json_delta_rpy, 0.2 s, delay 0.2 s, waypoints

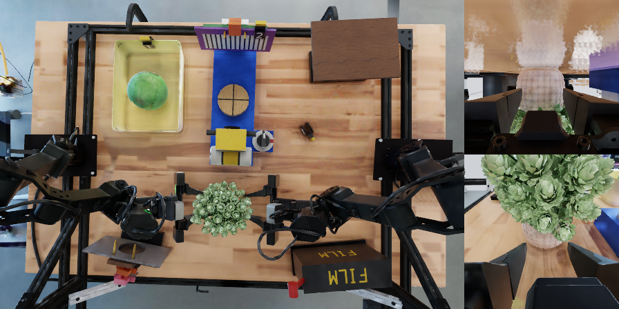R -133 -37 37, 1 93 -37, 100 -1 1, 50. L -132 79 36, 1 -92 -39, 100 1 0, 50. Camera -14 -5 737, 3 2 -100, 2 -100 -2

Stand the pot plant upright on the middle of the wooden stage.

{"right": {"position": {"x": -0.6, "y": 9.5, "z": -1.5}, "rotation": {"roll": 0.2, "pitch": 0.7, "yaw": 0.1}, "grip": 0.63}, "left": {"position": {"x": -0.5, "y": -10.7, "z": -1.2}, "rotation": {"roll": 0.1, "pitch": -0.5, "yaw": -0.7}}}
